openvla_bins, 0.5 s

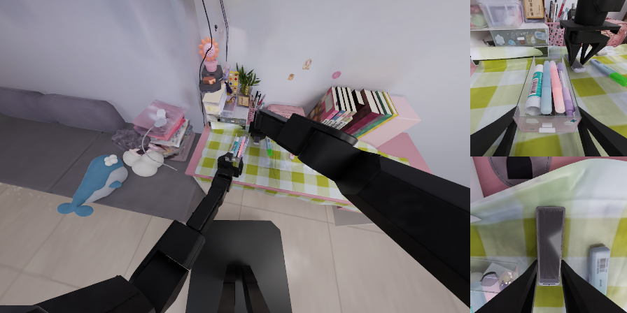R 122 -101 728, 1 44 90, 98 17 -9, 29. L -4 3 650, 30 -66 68, 95 27 -16, 71. Base. Camera 598, 0 -51 -86

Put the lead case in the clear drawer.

114 127 86 124 131 137 0 128 128 128 128 128 128 153 128 128 128
